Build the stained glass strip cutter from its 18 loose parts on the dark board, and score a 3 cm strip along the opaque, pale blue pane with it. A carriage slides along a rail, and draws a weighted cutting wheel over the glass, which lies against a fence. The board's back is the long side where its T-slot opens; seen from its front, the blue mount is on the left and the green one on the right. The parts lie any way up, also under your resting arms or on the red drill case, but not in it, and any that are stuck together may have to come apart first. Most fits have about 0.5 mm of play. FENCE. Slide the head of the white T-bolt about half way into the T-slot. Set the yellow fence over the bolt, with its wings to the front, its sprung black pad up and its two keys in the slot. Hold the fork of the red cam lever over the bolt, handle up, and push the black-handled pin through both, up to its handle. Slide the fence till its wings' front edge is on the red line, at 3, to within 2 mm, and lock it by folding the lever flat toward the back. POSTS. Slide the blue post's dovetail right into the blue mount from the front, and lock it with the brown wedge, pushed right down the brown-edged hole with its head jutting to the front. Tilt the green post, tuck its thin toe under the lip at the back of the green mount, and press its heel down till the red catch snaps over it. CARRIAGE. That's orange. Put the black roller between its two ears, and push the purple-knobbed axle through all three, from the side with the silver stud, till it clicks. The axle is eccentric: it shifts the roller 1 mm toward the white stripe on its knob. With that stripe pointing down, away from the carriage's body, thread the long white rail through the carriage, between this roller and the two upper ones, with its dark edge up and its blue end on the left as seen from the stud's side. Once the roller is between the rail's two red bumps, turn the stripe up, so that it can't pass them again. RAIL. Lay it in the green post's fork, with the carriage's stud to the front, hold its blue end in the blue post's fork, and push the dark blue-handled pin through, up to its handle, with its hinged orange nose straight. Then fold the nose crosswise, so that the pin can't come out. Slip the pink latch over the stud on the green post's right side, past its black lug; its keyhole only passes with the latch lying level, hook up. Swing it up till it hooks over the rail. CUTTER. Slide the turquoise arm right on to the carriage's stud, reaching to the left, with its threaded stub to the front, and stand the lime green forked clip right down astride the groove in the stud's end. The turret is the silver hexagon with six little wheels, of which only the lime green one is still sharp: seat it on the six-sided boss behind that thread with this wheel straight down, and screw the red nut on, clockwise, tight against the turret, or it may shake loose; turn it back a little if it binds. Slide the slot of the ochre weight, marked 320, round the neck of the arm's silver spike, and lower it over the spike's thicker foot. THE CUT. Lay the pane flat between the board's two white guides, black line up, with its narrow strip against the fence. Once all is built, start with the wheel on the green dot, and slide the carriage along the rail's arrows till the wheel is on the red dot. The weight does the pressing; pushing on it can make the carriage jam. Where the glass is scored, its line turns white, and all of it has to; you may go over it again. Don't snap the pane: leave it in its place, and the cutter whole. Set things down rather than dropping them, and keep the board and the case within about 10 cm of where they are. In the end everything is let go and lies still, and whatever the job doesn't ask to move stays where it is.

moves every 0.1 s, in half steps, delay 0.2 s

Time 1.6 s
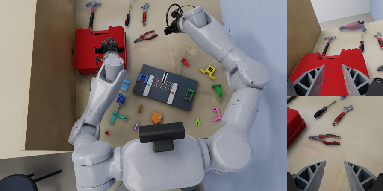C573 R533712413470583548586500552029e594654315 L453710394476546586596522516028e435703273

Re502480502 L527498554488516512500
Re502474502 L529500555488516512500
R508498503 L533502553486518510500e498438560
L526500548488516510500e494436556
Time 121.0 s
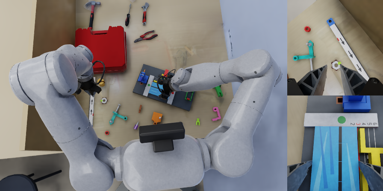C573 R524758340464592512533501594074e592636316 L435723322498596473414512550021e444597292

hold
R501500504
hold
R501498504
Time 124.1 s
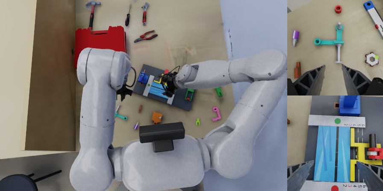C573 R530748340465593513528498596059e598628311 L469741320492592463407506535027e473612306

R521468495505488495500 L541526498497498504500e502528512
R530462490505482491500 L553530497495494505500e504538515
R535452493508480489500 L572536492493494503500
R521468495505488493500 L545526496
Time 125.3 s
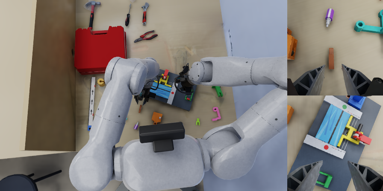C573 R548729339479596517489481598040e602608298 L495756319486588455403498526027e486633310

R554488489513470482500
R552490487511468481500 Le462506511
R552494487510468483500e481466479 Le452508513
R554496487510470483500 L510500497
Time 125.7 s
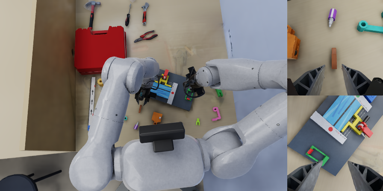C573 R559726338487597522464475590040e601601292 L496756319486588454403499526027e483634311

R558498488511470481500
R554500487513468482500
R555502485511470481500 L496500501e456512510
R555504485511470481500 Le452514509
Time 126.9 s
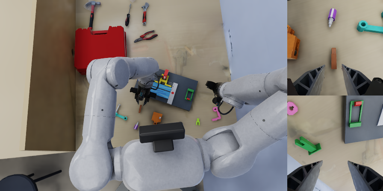C573 R591728335499589546408481535040e594594290 L496757318488588454403500525027e471638314

R551556479506472485500e506560557
R547558480506478487500e508566556 Le477510503
R535554479504482488500 Le475510503
R529544482501488490500 L504500499
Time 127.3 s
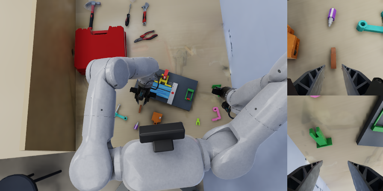C573 R602735334499584554401490513040e595602299 L496757319487588454403499525027e470638314

R522538485501490494500
R516530490501490496500
R511526491501492496500
R509520493501494496500
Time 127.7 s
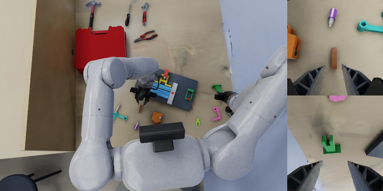C573 R607743332498583556400496502040e597612305 L496757318488588454403500525027e468639314

R507516493e519518497 Le484508502
R507514493502496498500e521514493 Le482508501
R507512497
R507516493500498498500
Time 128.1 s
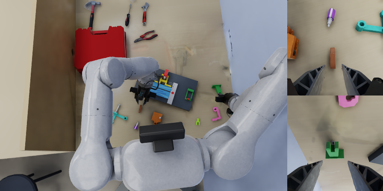C573 R609746332497582558400499497040e599617306 L496757318488588454403500525027e466640314

R505514495500496498500
R501508496e513506494
R501504496e511500491
hold
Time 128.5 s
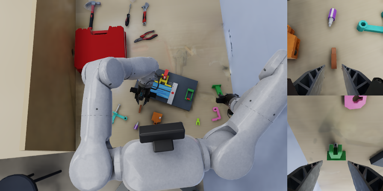C573 R611748331497582558400501494040e600619306 L496757319487588454403499525027e466640314

hold
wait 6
L499510494
L497518492
L498520488
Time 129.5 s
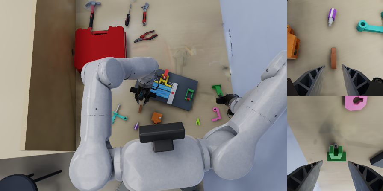C573 R611748331497581558400500495040e602619305 L496757319487588455403499525027e465641314

L499512492
L499510494
L497512495
L497514493500498500500e486514500
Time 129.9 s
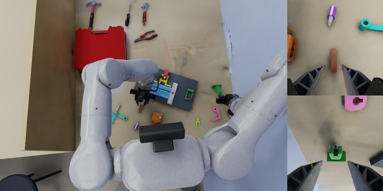C573 R611748331497581558400500495040e602619305 L496760317487588454403499525027e465643314

L497512493e486514500
L501512492
L499508492
L501504496500498498472
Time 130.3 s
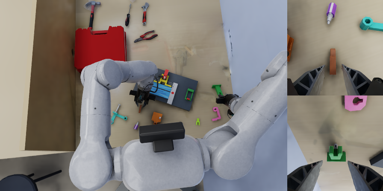C573 R611748331497581558400500495040e602619305 L495762316488588454403499525027e463645314

L500500498500500498472
L500500498500500500485
L500500498498500500490
L500500498498500500491
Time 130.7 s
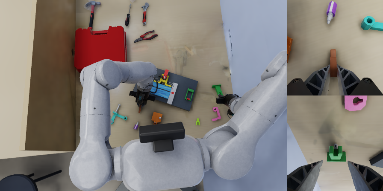C573 R611748331497581558400500495040e602619305 L495763316488588455403500524010e463646314

L500500500500500500491
hold
hold
hold
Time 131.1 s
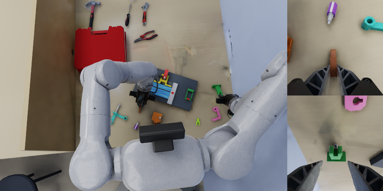C573 R611748331497581558400500495040e602619305 L495763316489588454403500524010e463645314

hold
L500454500
L500410500
L500386516512502498491
L499386520521502495491
L499384520525502491491
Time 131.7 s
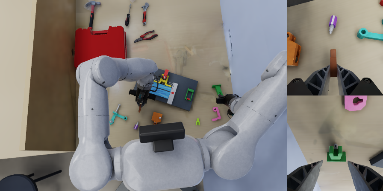C573 R611748331497581558400500495040e602619305 L495752315489588455403500524010e461636313

L499384520527502492491
L501392524530502490491
L500402526534504491491
L500424526536504489491
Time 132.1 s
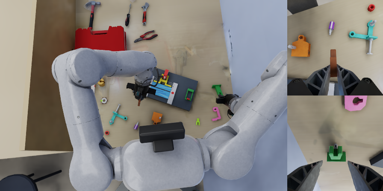C573 R611748331497581558400500495040e602619305 L495730319493596471403500525010e452615306

L502440527538504487491
L501460524536502489491
L501470522536502489491
L501480520534502489491
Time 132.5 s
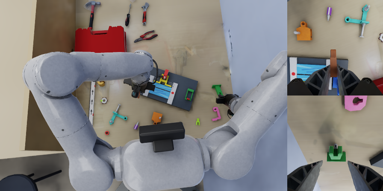C573 R611748331497581558400500495040e602619305 L495716326500600498404500527010e443602296

L501486520534504489491
L501494522536504489491
L497500520534502489491
L498506516534502489491
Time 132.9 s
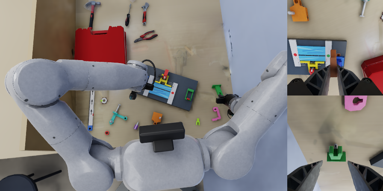C573 R611748331497581558400500495040e602619305 L495712332508597524404500529010e436600291

L497510518534502489491
L498522514532502490491
L496530516532502490491e518520529
L496546514532502490491e536534547
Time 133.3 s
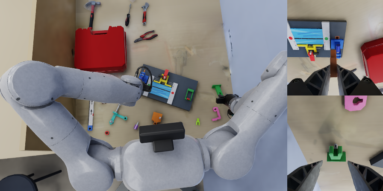C573 R611748331497581558400500495040e602619305 L495713338516585550405500531010e433602291

L494556513531502492491
L493574507525502493491
L495582505521502495491
L495578503517502496491
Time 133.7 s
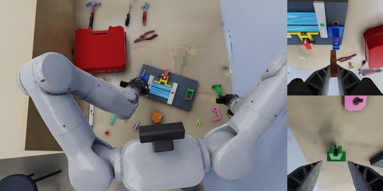C573 R611748331497581558400500495040e602619305 L495720343523568570405500532010e439610300

L497576504512502498491
L497576506512502498491e522598531
L499572504512502498491e507598521
L496558499507498497491
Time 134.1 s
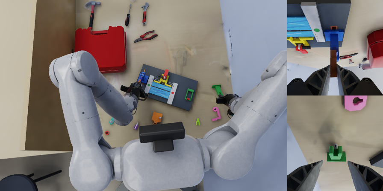C573 R611748331497581558400500495040e602619305 L495733345527557578406498534010e449626310

L501540506504498499491
L506530515504500499491
L506524517504500499491e466544495
L504520515e455542492
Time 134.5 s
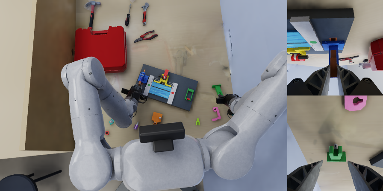C573 R611748331497581558400500495040e602619305 L495743347527552581406498533010e450640313

L500514516503496496491
L504508515
L505510509502500498491e471530490
L505510509e462534486
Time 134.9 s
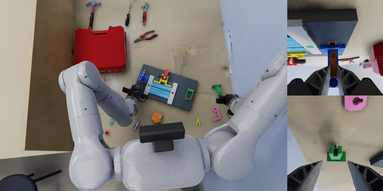C573 R611748331497581558400500495040e602619305 L496747350528550582406497533010e445647312

L497512510503496496491
L501508508
L502504502e481518491
Le481512491
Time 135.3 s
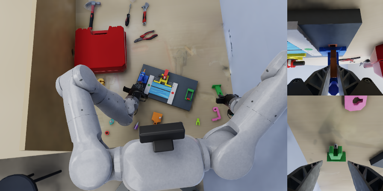C573 R611748331497581558400500495040e602619305 L496749352528548583406498534010e441651310

hold
hold
hold
L500502502
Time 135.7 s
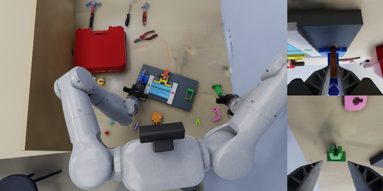C573 R611748331497581558400500495040e602619305 L496749352528548583406498533010e438653309

L500506502
L500508502e477520489
L502506502e472522486
L498506502
L498506502
L498506502
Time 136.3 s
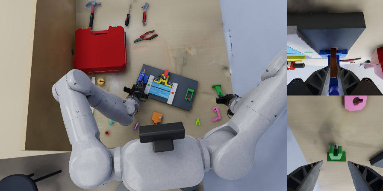C573 R611748331497581558400500495040e602619305 L497751352528548583406498533010e436656308

L500506502e481516489
L500506502e480518487
L498506502
L500506502
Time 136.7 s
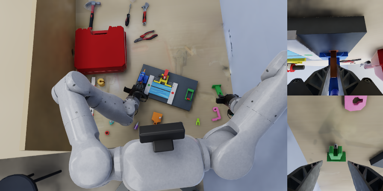C573 R611748331497581558400500495040e602619305 L497752352529548583406498534010e434658307

L500508502
L500508502
L499508504e489516490
L499508504e487518490
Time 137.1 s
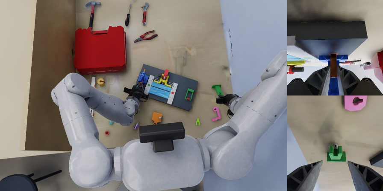C573 R611748331497581558400500495040e602619305 L497753352528548583406498533010e433660306

L497508504
L498506502
L498504500
L496506499500500502491
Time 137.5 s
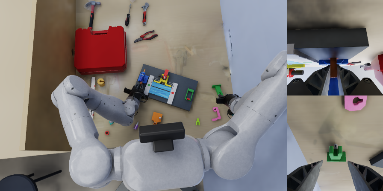C573 R611748331497581558400500495040e602619305 L497755352528548583406498533010e432662305

L494508497
L494508497
L494508497
L494508497
L494508497
L494508497
L494508497
L494508497
L494508497
L494508497
L494508497
L494508497
L494508497
L494508497
R499510508 L498504500
R498520514 L500500500
R499526518 L500500500497500504517
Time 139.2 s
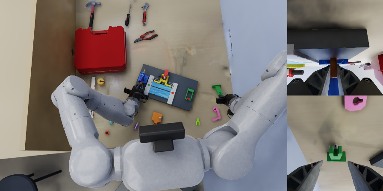C573 R610749331497581558400500495040e602619305 L497755352529547583406498533010e432663305

R502526516 L500500500498500502517
R502524516e517520494 L496492487500500500513
R502522514e520516491 L493486479
R502516512 L489488476
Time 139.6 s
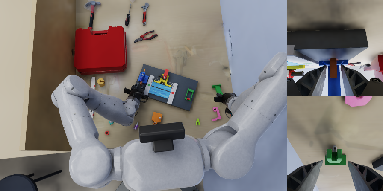C573 R610753335497581558400500495040e603623306 L497755351528549583406498533024e432662305

R501508506 L492492487
R501508504 L493492489e483500492
R501508506 L493492489e483500490
R501508506 L494494487
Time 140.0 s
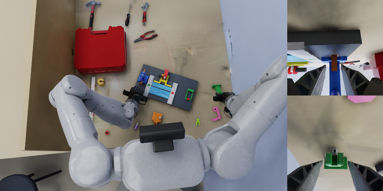C573 R610756336497581558400500495040e605626305 L496753348528549583406498533024e431661304

R503508507 L496494487
R503508507e514506490 L495494489
R501508506e514506490 L493494491
R501504506 L495494491
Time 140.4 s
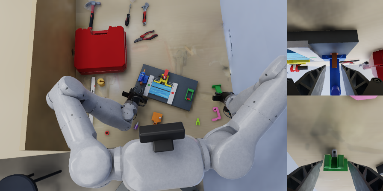C573 R610758337497582558400500494040e606627305 L495751345528549583406498533024e428661303

R501502504500500500460 L495498495
R502502500500500500460
R502500502500500500475
R502500502500500500477
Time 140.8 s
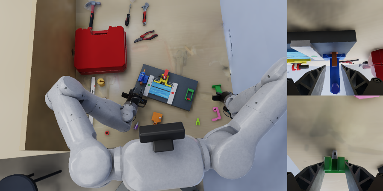C573 R610758338497581558400500495025e607628304 L494751344528549583406498533024e428660303

R500500502500500500477
R500500500500500500477
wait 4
R500470500 L499494492495508507521
R502440500 L497490481492516513521
R499422506 L493484479492518513512
